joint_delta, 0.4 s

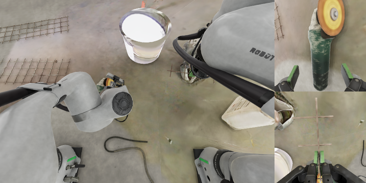R joints 0 -34 24 -146 13 115 119, 344 -219 307, 2 -1 -100, -98 22 -2, 2. L joints 25 -29 -81 -161 11 146 -44, 306 200 116, 36 46 -81, -16 -82 -54, 86. Camera 77 4 721, 40 0 -91, 1 -100 0

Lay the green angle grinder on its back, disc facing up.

R498493498509509472517498 L540502456515505504484500
